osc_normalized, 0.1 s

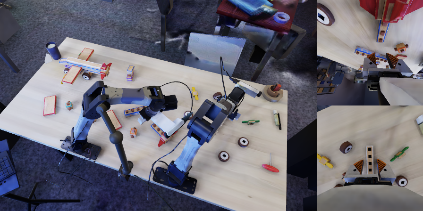R 435 -418 27, 45 -15 -88, -33 -95 -1, 56. L 253 -23 74, 21 27 -94, -86 51 -5, 50. Camera -246 -248 1037, 51 17 -85, 32 -95 0

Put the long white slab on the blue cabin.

[0.002, 0.001, -0.009, 0.000, 0.000, 0.000, -0.19, 0.000, 0.000, 0.000, 0.000, 0.000, 0.000, -0.07]
